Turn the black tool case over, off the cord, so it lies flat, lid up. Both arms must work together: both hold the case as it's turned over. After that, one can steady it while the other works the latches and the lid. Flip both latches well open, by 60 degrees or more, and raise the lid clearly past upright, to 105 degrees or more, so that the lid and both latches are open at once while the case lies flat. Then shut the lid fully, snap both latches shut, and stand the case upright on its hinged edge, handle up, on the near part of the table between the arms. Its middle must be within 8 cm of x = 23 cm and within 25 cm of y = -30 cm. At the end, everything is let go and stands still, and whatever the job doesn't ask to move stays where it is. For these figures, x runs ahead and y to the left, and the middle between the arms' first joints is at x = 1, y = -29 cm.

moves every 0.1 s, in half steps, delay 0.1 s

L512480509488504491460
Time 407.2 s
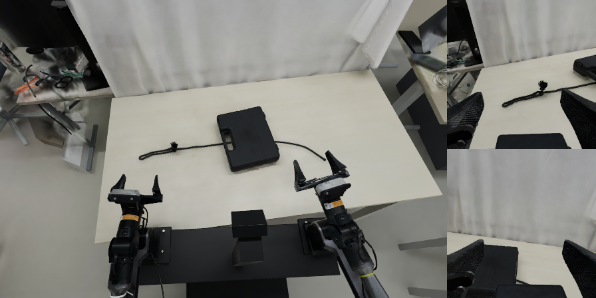C563 R570673324474492596596493526100 L431691316496523597599511501100

L523460515475508481460
L537442530467510474460
L544438538463510470460
L549446551459508470473
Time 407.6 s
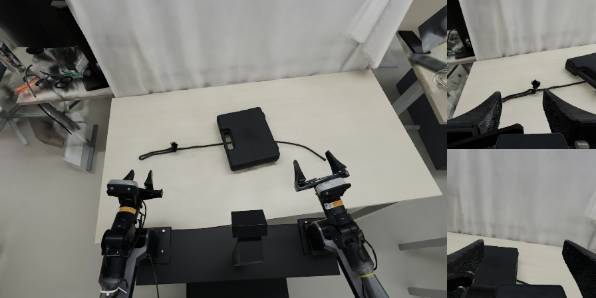C563 R570673324474492596596493526100 L434685318502536593600503497045

L555454557457506472490
L563464569455502476500
L564470575455500480500
L574484584455496484500
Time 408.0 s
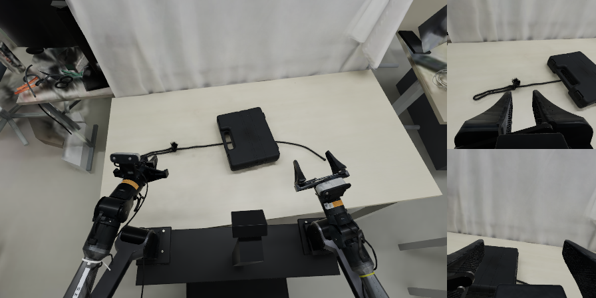C563 R570673324474492596596493526100 L444677328513556582599486494027

L586496589455498486500
L600516589453494488500
L606530590454492492500
L612548582456490496500
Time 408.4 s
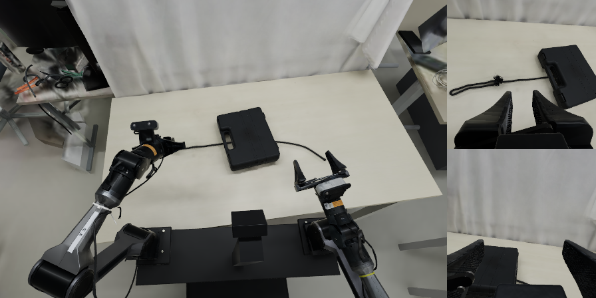C563 R570673324474492596596493526100 L456676341517573567598479499027

L612560574458488500500
L613570562462488504500
L611580554464488506500
L608590542468488508500
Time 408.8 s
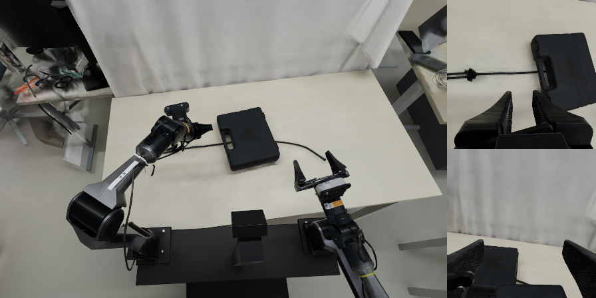C563 R570673324474492596596493526100 L477688356513589544597480511027

L606598534469486510500
L601606519473486515500
L600610511475486517500
L564574503483490511500
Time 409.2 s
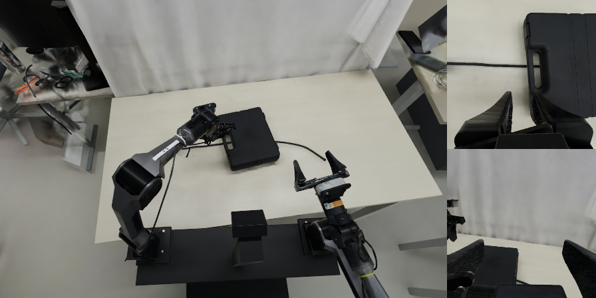C563 R570673324474492596596493526100 L495705361505596529597489521027

L530534500492494506500
L506506498
L502494502
L500496502
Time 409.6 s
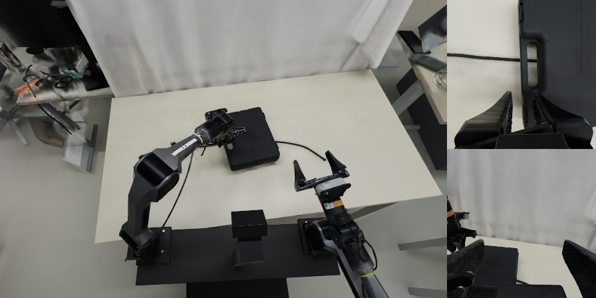C563 R570673324474492596596493526100 L501712361501597523597494523027

L498496502
hold
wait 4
L503524516498500502500
L504550530494500504500
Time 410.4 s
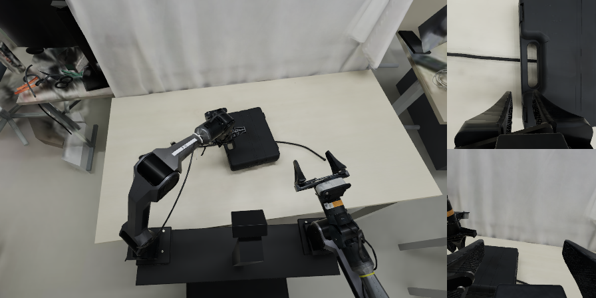C563 R570673324474492596596493526100 L501712361501597523597494524027

L506562532492500506500
L502574532490500505500
L501572528490502503500
L501566526490502501500
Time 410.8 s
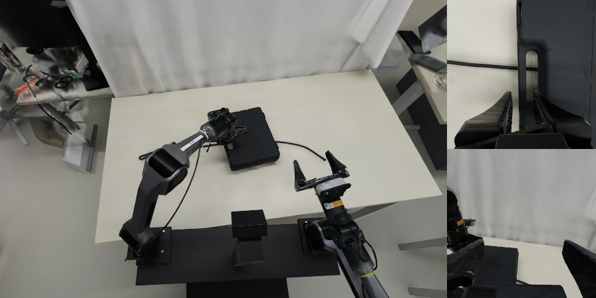C563 R570673324474492596596493526100 L502722367498598520597497525027

L501548516492502502500
L503538510
L504534506
L504532504
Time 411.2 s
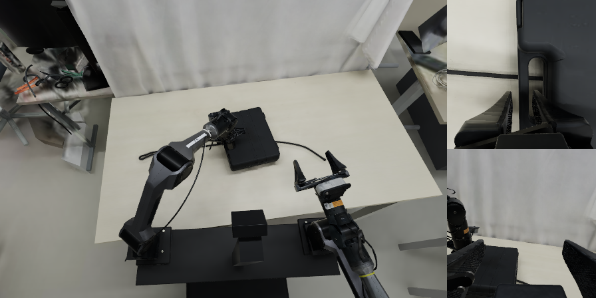C563 R570673324474492596596493526100 L501730370496598517597500525027

L504524504
L504522504
L504522504
L502524504
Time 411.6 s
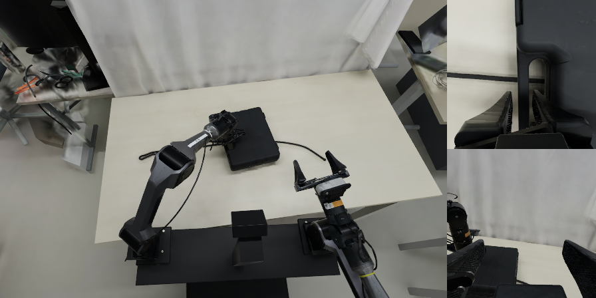C563 R570673324474492596596493526100 L501733370496599517597500525027

L502526502
L502526502
L502524502
L500518500
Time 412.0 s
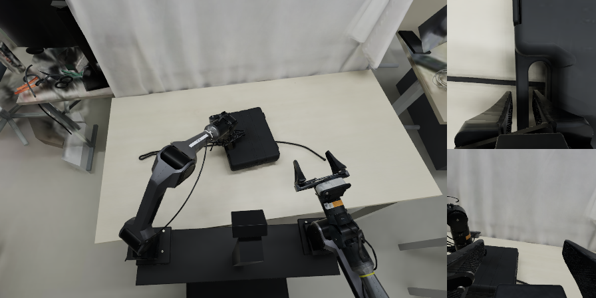C563 R570673324474492596596493526100 L501736371496599517597500525027

L500514498
L502510498
L500510498
L500510496
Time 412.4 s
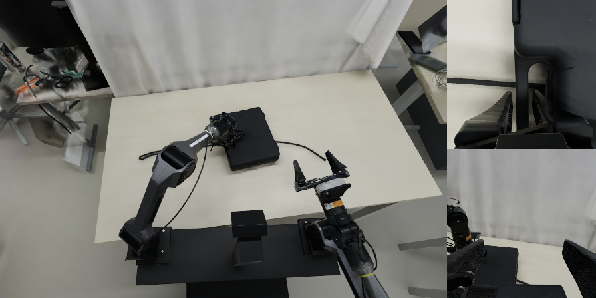C563 R570673324474492596596493526100 L501737371496599517597500525027

L500510496
L500510496
L500510496
L500510496
L500508498
L500506498
L500504498
hold
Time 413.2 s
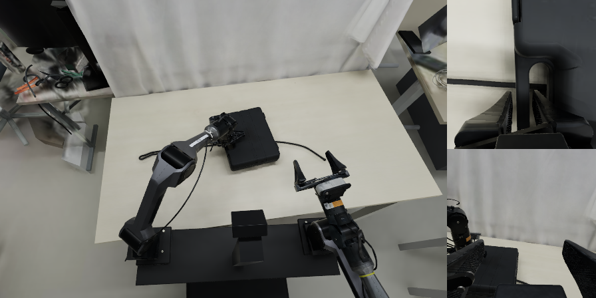C563 R570673324474492596596493526100 L501738371496599516597500525027

hold
L500502498498500498474
L500502498500500498474
L500500500500500500487
L500500500500500500487
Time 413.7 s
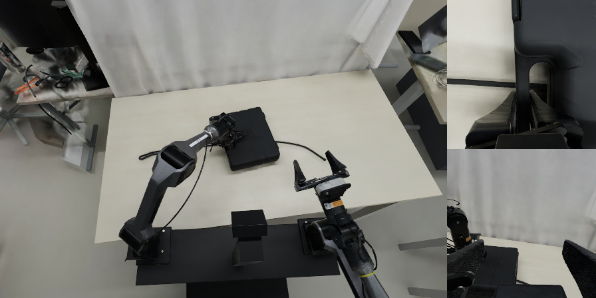C563 R570673324474492596596493526100 L501738371497599516597499524015

L500500500500500500487
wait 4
R481468513499492514500 L508462506504498496490
R463436526499482528500 L513424513506498492490
R452422530500478532500 L511398513508498492490
R453422528502478532500 L515374519513500489490
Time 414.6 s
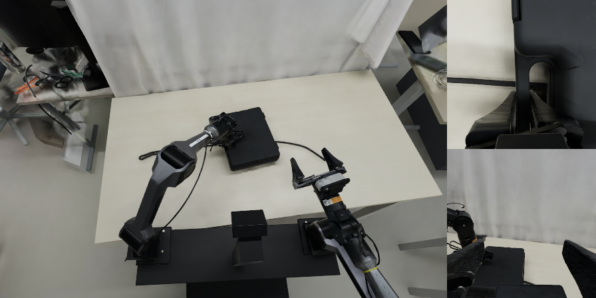C563 R566670327469493595595501531100 L501737370496599514597501525015

R457436524501480528500 L517358525517500485490
R471456517501486520500 L519380527517498485490
R467462516499484518500 L501384522517504485490
R459466516497478518500 L483386515515512485490
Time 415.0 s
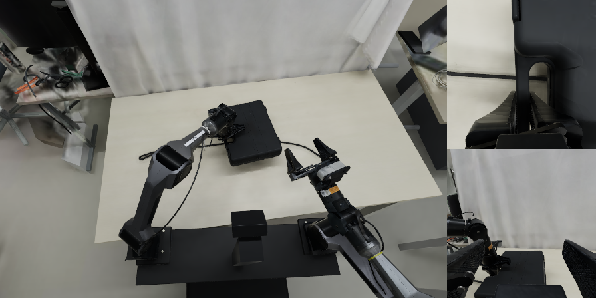C563 R560662330461490592590515540100 L501724371498599516597498524015

R451464520495474518500 L471380513515518485490
R449466517495472520500 L462380508517522485490
R447470515493472518500 L456384506519524485490
R445476511491472516500 L454388502521526483490
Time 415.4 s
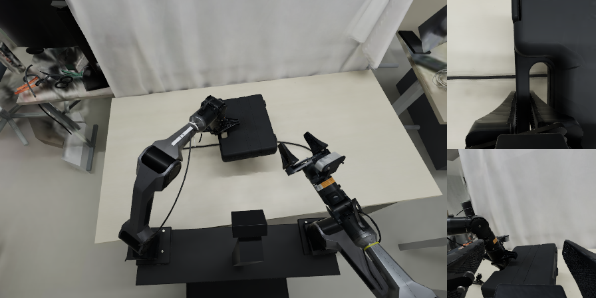C563 R553659333452490587583526549100 L494712371503598518599494514015

R462480508493480512500 L474410507521518485490
R462484508493480512500 L474410505523518485490
R458486508491478512500 L466408500525520485490
R451488512489476513500 L458400494527526483490
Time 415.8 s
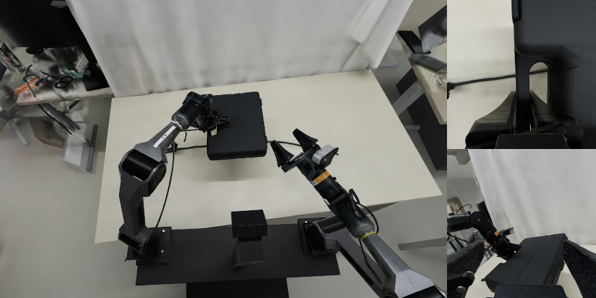C563 R547658334443491582575535556100 L487704370508598521600491504015

R466488508493484510500 L474414501525518485490
R466490506491482510500 L472414499529516487490
R460492504488480509500 L466414492531518488490
R454494506485476513500 L461410486531522488490
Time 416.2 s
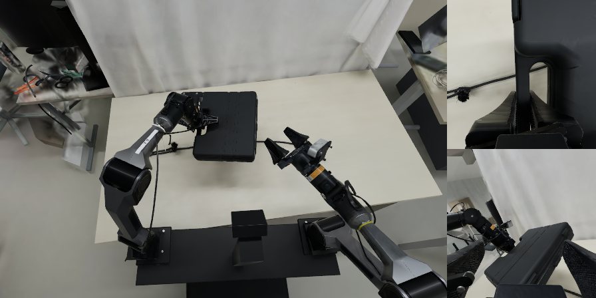C563 R540658336435493576566544560100 L478696367516595526599487489015

R452500504483474511500 L453408482535522490490
R450502503481472511500 L451408477538522492490
R454500502481476511500 L457416478536520492490
R454504500479474511500 L457420474538520494490
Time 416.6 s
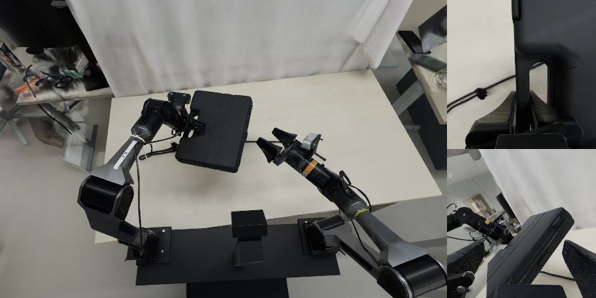C563 R533660337426497567555556562100 L469687362521591534595488472015

R454508500477474511500 L455422470540520496490
R458506498482476509500 L463428474538516496490
R456510496478474509500 L483440489528508495490
R452516494474472509500 L500452504520500493490
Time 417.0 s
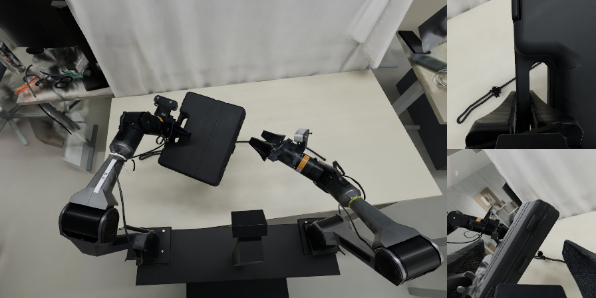C563 R527663337418502558544567560100 L461681356525586544591494459015

R450522489467470510500 L507460510514496491490
R451524487466468508500 L507462510512494491490
R466514490476478507500 L508462508511494491490
R470512490478480505500 L510460509512494491490
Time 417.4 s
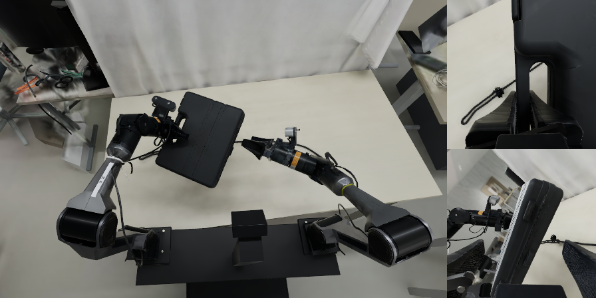C563 R520668336411508544532580551100 L460681355525586545590495458015

R474512491480480503500 L510460509512494491490
R474512491480480503500 L510460509511494491490
R480508491486486503500 L509462511511494491490
R484506493488488503500 L509462511511494491490
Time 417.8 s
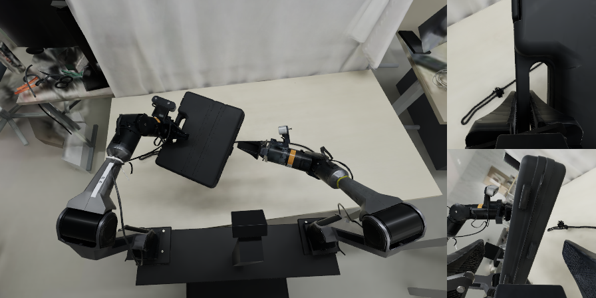C563 R516671334407511535526586543100 L460681355525586545590495458015

R486506495490490501500 L507462510511494491490
R484506493488488501500 L510462509511494491490
R484506493488488501500 L510462509511494491490
R484506493488488501500 L509462511511494491490
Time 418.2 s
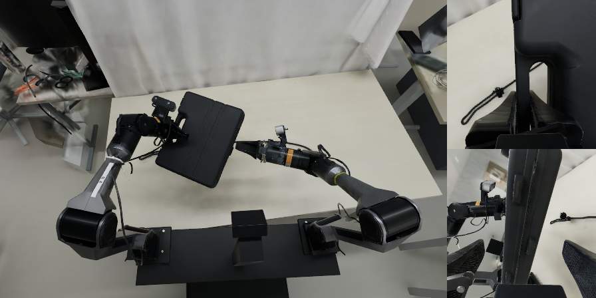C563 R514673333405513530524590537100 L460681355525586545591495458015

R486504493490490501500 L510462509511494491490
R490500495494492502500 L510462509511494491490
R492496498498494502500 L509462511511494491490
R494494500 L509462511511494491490
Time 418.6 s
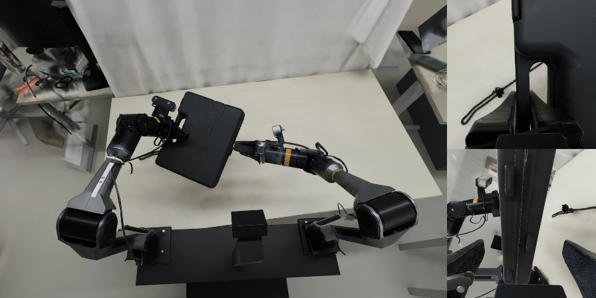C563 R513674332404514525522592532100 L460681355525586545591495458015

R496494502 L510462509511494491490
R496494502 L510460509511494491490
R496494502 L510462509511494491490
R496494502 L510462509511494491490
R496494500 L510462509511494491490
R498496500 L510462509511494491490
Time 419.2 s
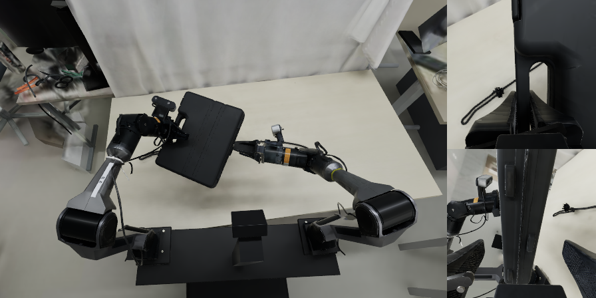C563 R512674332404514524522592532100 L460681355525586545591495458015

L509462511511494491490
L507464510511496491490
L508470508510498493490
L506476506508498494490
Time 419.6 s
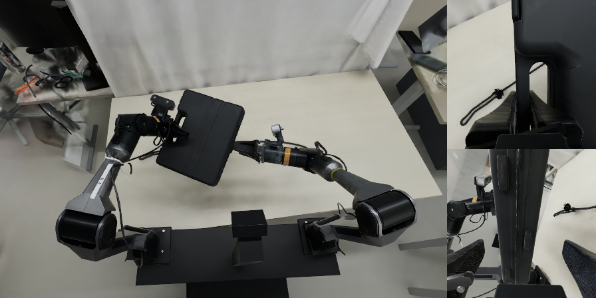C563 R512674332404514524521592532100 L460679356526584547591494459015

L504480506506498496490
L504482506506498496490
L504482506506498496490
L504482506506498496490
L504482506506498496490
L504482506506498496490
L504486506
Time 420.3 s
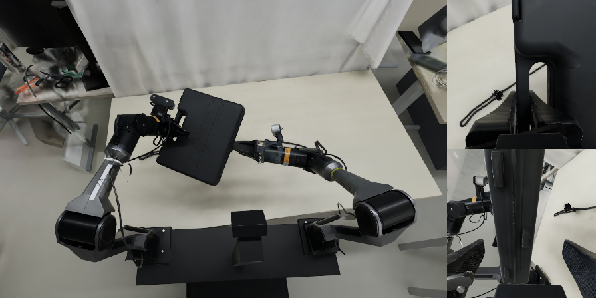C563 R512674332404514523521592532100 L461678356527583548591494459015

L504488504
L504492502
L502494500
L502496500
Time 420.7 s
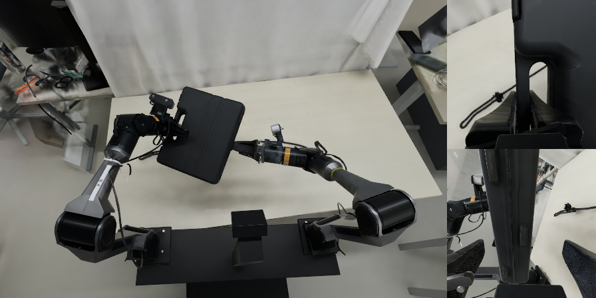C563 R512674332404514523521592533100 L461676356527582550591494460015

L502496502
L502496502
L502496502
R482494507 L502496502
R469490510 L502498500
R463488516
R477494517
R481496517496506498500
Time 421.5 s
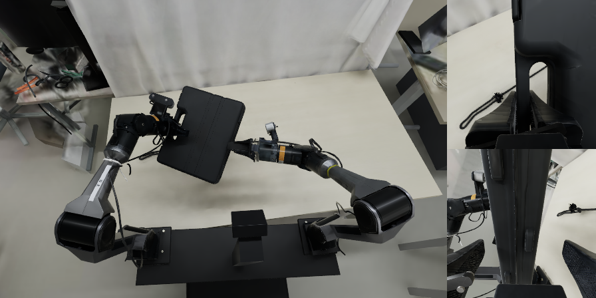C563 R508672332403513521520592535100 L461676356528582550591494460015

R483496515496506498500
R483496515496506498500
R485496515496504498500
R485496515496504500500
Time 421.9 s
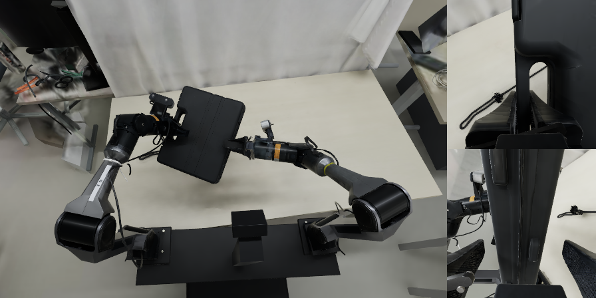C563 R504671334403514521521591535100 L461676356528582550591494460015

R487496513494504500500
R485498511496504498500
R491498512496506500500
R495500510496506500500
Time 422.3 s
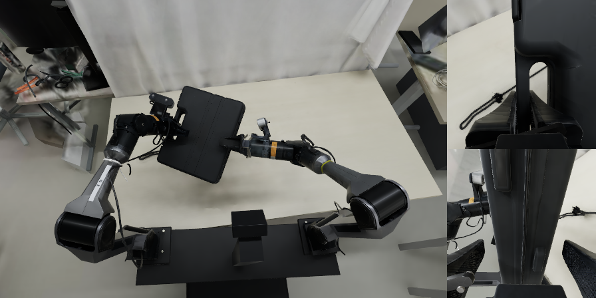C563 R501670335403515521522591535100 L461676356528582550591494460015

R500502508496506500500
R502502508496504500500
R502502508
R502500508
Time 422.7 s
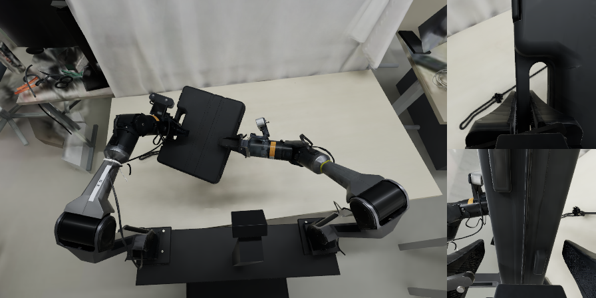C563 R501670335403515521522591534100 L461676356528582550591494460015

R502500506
R502500506
R502502506
R502502504
R502502504
R502500504
R502500504
R502502504
R502502504
R502500504
R502500504
R502500504
R502500504
R502500504
R502502504
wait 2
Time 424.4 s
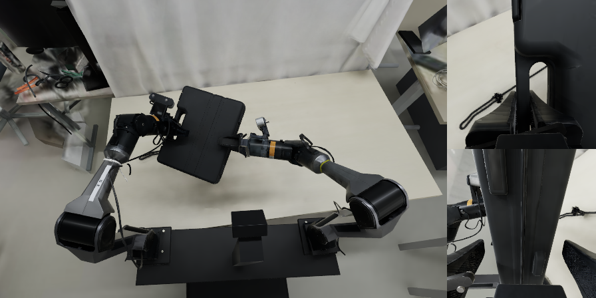C563 R501671336404515522522592533100 L461676356528582550591494460015

hold
R502500502500502500460
R500500502500502500460
R500500500500502500460
R500500500500500500460
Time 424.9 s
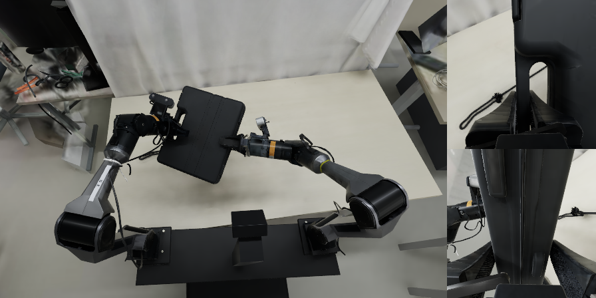C563 R501670336404515522522592533063 L461676356528582550591494460015

R502502500500500498460
R502502500500500500460
R502502500500500500460
hold
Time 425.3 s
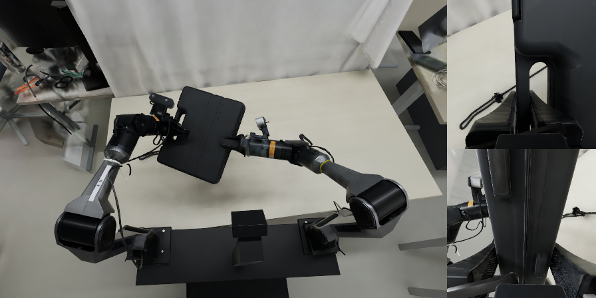C563 R501670336404515522522592533059 L461676356528582550591494460015

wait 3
R502498504514500499490 L500488506514500499490
R502496508528498497490 L497478510528498499490
R501492510540498498490 L495468512538496498490
R501490512544498498490 L495464512542496498490
R499486512546496498490 L492462508542496498490
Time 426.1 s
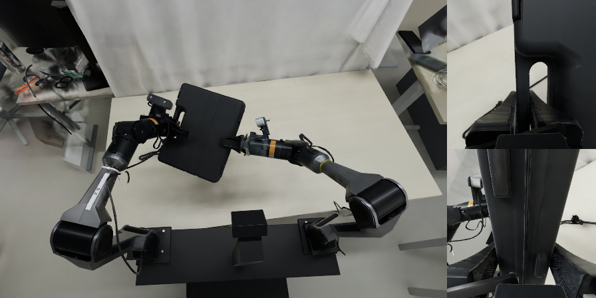C563 R501670337404513523523587543059 L461674357528575559592497460015

R497484510546496500490 L490462503542494498490
R497480510546496500490 L488460499544494498490
R496474508548496500490 L486458497544494498490
R494470506548496502490 L486456493544494500490
